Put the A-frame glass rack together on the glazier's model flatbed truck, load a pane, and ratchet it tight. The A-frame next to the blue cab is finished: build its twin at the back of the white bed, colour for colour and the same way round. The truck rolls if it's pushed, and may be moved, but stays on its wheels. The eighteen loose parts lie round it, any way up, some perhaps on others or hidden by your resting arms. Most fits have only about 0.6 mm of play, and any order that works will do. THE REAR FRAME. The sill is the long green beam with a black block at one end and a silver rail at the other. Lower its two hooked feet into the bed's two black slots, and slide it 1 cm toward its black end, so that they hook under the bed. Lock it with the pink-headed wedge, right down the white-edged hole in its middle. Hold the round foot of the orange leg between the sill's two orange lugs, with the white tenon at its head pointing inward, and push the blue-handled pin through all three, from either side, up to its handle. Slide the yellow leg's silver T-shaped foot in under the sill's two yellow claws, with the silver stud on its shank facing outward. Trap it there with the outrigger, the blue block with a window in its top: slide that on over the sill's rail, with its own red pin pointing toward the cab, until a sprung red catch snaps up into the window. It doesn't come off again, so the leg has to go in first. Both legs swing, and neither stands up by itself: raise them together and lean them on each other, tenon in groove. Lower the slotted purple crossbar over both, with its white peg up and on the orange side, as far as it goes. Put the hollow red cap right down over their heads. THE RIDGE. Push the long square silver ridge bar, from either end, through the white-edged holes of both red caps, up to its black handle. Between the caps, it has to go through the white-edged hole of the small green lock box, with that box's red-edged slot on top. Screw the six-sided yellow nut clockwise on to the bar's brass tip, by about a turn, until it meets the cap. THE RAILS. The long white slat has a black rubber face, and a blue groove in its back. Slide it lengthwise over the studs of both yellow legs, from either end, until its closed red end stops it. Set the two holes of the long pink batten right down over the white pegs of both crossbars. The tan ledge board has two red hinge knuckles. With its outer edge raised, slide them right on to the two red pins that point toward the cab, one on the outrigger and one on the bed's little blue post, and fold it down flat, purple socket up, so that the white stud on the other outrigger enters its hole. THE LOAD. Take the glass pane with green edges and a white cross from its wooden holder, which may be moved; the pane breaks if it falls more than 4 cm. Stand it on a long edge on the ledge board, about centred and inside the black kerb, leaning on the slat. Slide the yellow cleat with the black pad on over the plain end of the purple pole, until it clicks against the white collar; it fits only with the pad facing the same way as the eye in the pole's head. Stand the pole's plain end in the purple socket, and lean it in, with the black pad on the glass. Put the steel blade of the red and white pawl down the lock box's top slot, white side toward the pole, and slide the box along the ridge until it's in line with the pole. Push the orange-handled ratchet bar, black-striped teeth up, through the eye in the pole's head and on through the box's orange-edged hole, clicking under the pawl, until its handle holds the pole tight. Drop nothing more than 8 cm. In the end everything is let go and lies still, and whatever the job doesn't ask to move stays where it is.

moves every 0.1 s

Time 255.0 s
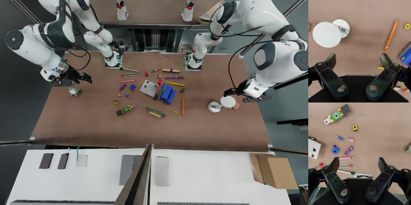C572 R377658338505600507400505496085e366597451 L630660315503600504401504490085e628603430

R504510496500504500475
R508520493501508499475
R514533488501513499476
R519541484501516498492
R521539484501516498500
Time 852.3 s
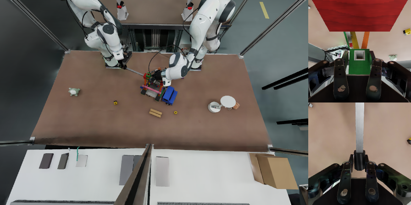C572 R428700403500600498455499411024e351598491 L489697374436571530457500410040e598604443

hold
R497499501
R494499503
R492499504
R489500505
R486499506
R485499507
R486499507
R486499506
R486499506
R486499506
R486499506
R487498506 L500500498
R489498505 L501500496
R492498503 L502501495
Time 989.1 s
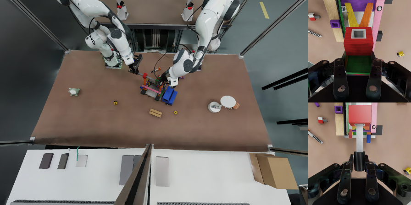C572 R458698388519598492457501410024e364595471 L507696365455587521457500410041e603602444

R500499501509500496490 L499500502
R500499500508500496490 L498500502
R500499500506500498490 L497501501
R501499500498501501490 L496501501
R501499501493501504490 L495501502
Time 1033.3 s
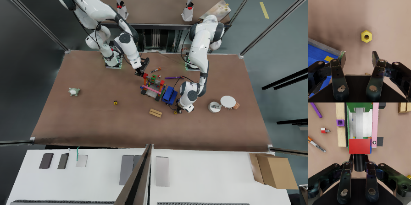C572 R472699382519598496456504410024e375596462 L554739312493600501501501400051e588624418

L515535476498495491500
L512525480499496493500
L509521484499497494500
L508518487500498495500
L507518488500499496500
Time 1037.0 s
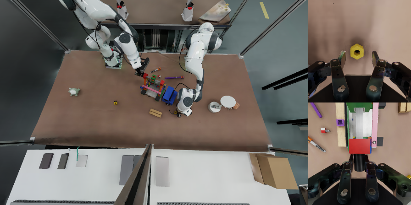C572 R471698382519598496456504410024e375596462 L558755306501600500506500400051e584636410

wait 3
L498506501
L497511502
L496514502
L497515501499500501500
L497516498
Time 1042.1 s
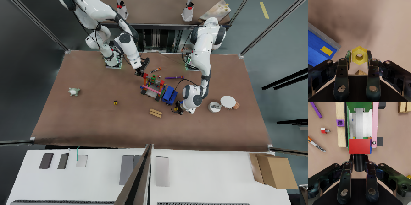C572 R472698382519598496456504410024e375596462 L554741310483598507523511403030e591627413

L492459534514479514490
L491460533515480514490
L491461533516480514490
L492462532517481515490
L492464532517482515490
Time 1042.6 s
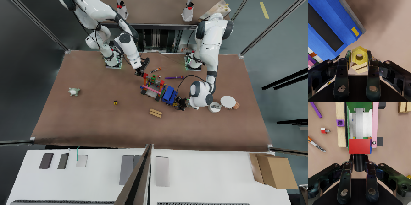C572 R472698382519598496456504410024e375596462 L549725320459589520540537416030e599619416

L493467531518483515490
L492469531519484514490
L492471532520485514490
L492473531521486515490
L492475531521487515490
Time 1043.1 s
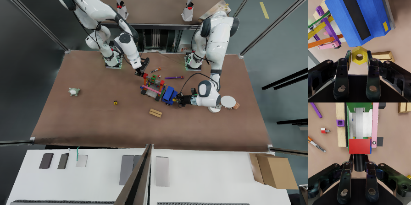C572 R472698382519598496456504410024e375596462 L546714327440574529542561432030e604616417

L493477531521488515490
L492479530522490515490
L492480531522491515490
L492482530523492515490
L492485529523492515490
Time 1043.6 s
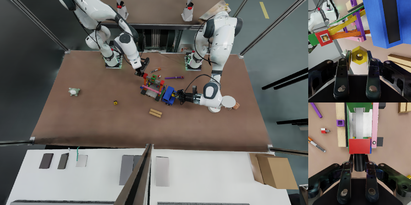C572 R472698382519598496456504410024e375596462 L543706335422549538531583454030e609615415

L492487528524493514490
L491490527524494514490
L491492526525496514490
L490493525525497515490
L488494524524498514490
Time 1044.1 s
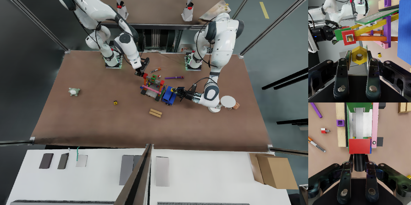C572 R472698382519598496456504410024e375596462 L539698345411517543509598481030e612617412

L487495524523498512490
L490498519518499507490
L489500517513499503490
L488501515509500500490
L488500514507500498490
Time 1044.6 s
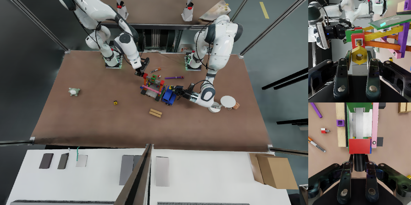C572 R472698382519598496456504410024e375596462 L535697349410501544498600494030e612620409

L489501514506500497490
L491502512506499497490
L491503512506499496490
L491503513506499496490
L489504513505499496490
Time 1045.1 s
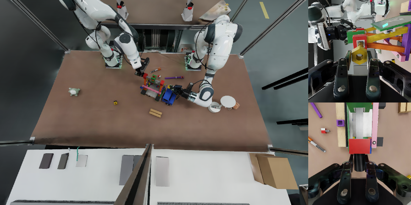C572 R472698382519598496456504410024e375596462 L532696351410499545496600495030e611620409

L488504513505499495490
L490504512505499495490
L493505511505498495490
L495505509505498495490
L496505509505498494490
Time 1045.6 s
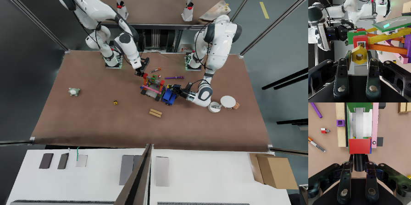C572 R472698382519598496456504410024e375596462 L530696352411498545495600496030e611620410

L496505509504498494490
L496505509504498494490
L497503509504499495490
L498501507503499497490
L500500504
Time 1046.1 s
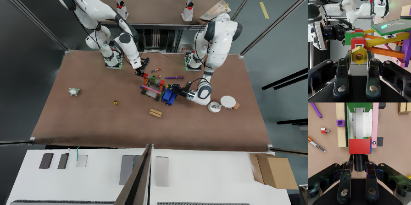C572 R472698382519598496456504410024e375596462 L529697354410500544500600499030e611618412

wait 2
L500501498
L500501498
L500501498
L500501498
L500501498
L500501498
L500501498
L500501498
L500501498
L500501498
L500501498
L500501498
L500501498
L500501498
hold
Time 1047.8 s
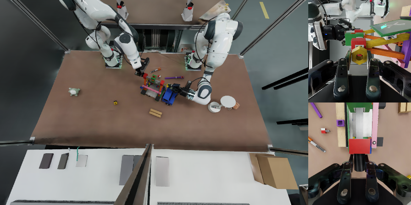C572 R472698382519598496456504410024e375596462 L529697354410501543501600500030e611617412

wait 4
L501498501
L501498501
L499499502
L498499502
L496499503
L495499503500501501490
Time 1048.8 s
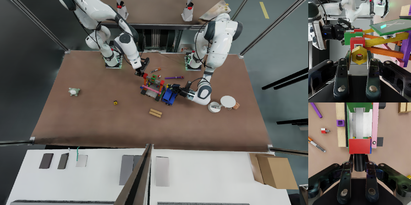C572 R472698382519598496456504410024e375596462 L529697354410501543501600500030e611618412

L495499503
L496499502
L497500501
L497500501
L498500501
L498500501
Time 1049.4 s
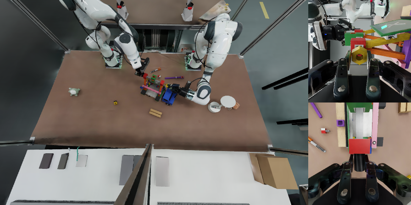C572 R472698382519598496456504410024e375596462 L528697354410500544500600500030e610618412

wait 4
L499500501
L497500502
L496500502
L496500503
L496501502
L496501502
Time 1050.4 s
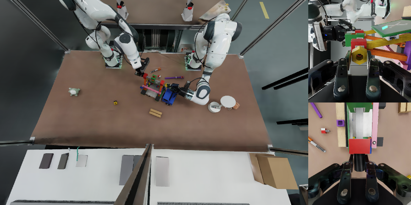C572 R472698382519598496456504410024e375596462 L527697355410500544500600500030e610618412

L497501501
L498502501
L498502501
L498502501
L498502501
L498501501
L498501501
L499501501
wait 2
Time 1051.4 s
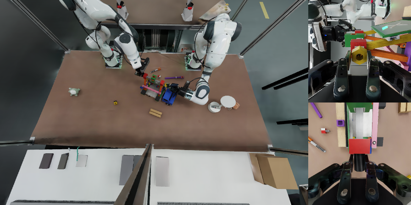C572 R472698382519598496456504410024e375596462 L526697355410500545500600500030e610618412

hold
hold
hold
hold
hold
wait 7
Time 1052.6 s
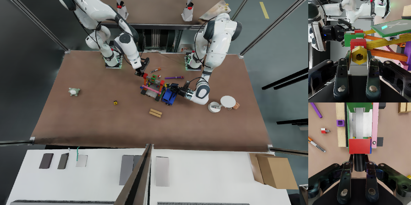C572 R472698382519598496456504410024e375596462 L526697355410500544500600500030e610618412

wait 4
L497500502
L494500503
L492500504
L489500505
L489500505
L486500507
L484500508
L486501507
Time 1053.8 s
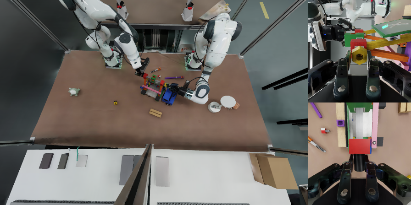C572 R472699382519598496456504410024e375596462 L526697356410500543500600500030e610617413

L487501507
L487501507
L487501507
L487501507
L487501507
L487501507
L487501507
L487501507479502509490
L487501507459502519490
L487501507444502526490
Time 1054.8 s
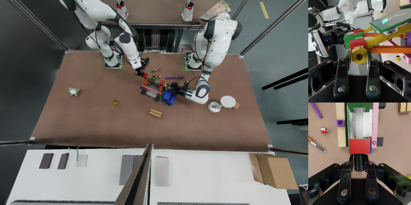C572 R472699382519598496456504410024e375596462 L525697356410500543488596474030e610617413

L487501507439502529490
L488501506436502530490
L488502506435502530490
L488502506435502531490
L489502506435503531490
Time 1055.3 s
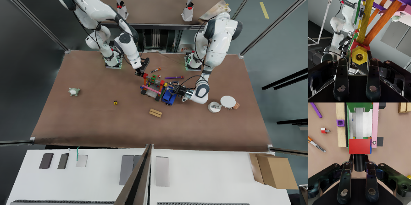C572 R472699382519598496456504410024e375596462 L525697356409500541461533414030e610617413

L489502505434503530490
L489502505434503530490
L489502505434503530490
L489502505434503530490
L489502504434503530490
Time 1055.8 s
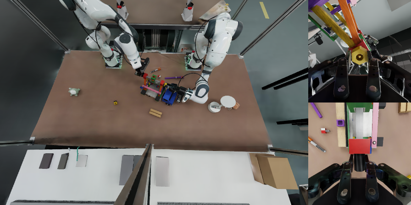C572 R472699382519598496456504410024e375596462 L525697356409500541465449421030e611617413

L490502504434504530490
L490502504433504530490
L490501503433504530490
L491501503433504530490
L491501503433504529490
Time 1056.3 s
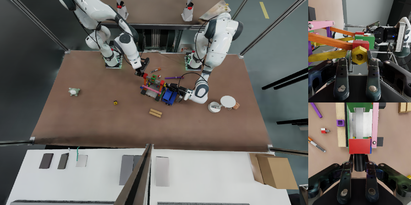C572 R472699382519598496456504410024e375596462 L524697356409499540503400504030e611617413

L491501503434504529490
L491501503434504529490
L492501502433504529490
L492500503433504529490
L492500502453504519490
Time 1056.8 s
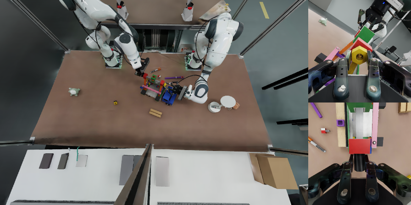C572 R472699382519598496456504410024e375596462 L524697356409498541535445576030e612617412

L493500502474504510490
L493500503489504503490
L493500502495504501490
L493500502497504500490
L493500502498504500490
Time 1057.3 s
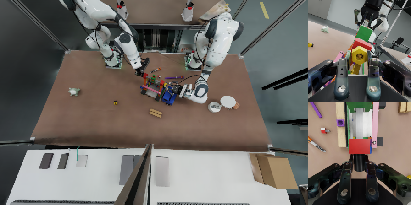C572 R472699382519598496456504410024e375596462 L524697356409499541538459583030e612617412

L493500502498504499490
L493500502498504499490
L496500501498504499490
L498500500498504499490
L501500499498504499490
L503500498499504499490
L506500496499503499490
L508500495499503500490
L508500495499503500490
L508500495499503500490
L508500495499503499490
L507500495499503499490
L507500496499503500490
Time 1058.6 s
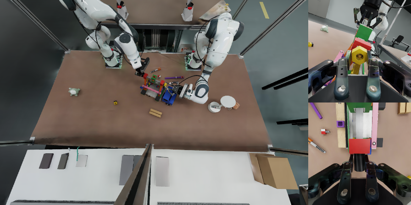C572 R472698381519598495456504410024e375596462 L525697356409500542539461583030e612617412

R498500501 L505500496
R497500502 L505500496
R497500502 L505500496
R497500502 L505500496
R497500502 L505500496
R497500502 L505500496
R497500502 L505500496
R497500502 L505500496
R497500502 L505500496
R498500502 L502500497
R498500501 L500500499
R498500501
R498500501
R498500501
R498500501
R498500501
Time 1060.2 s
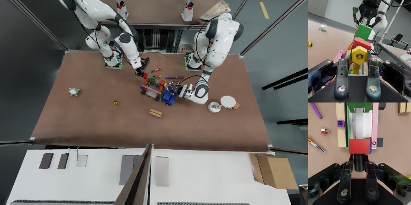C572 R472698382519598495456504410024e375596462 L524697356410501544540461583030e613617412

L501500498
L501500498
L501500498
L501500498
L501500498
L501500498
L501500498
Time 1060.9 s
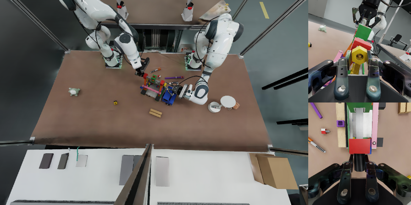C572 R472698382519598495456504410024e375596462 L524697356410500544541461583030e613618411

L501500498501500500515
L501500498501500500515
L501500498501500500515
L501500499501500499510
L498499503
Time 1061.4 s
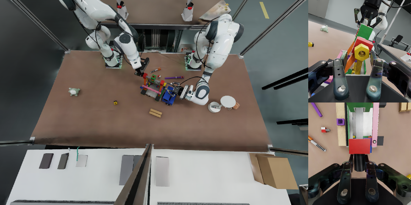C572 R471699382518598496456505410024e375596462 L526698354410500543540461583045e613618411

R502499499 L495498506
R502499499 L494497506
R502499499 L495498505
R502499499 L496498504
R502499499 L498499503
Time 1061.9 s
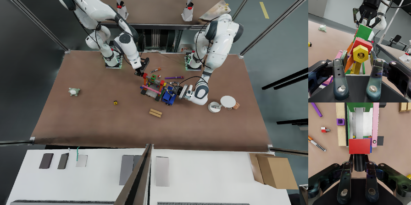C572 R471699382518598496456505410024e375596462 L525697355410500544541460582045e613618411

R502499499
R502499499
R502499499 L502499500
R502499499 L502499500
R502499499 L502499500
R502499499
R502499499
R502500499
R502500499
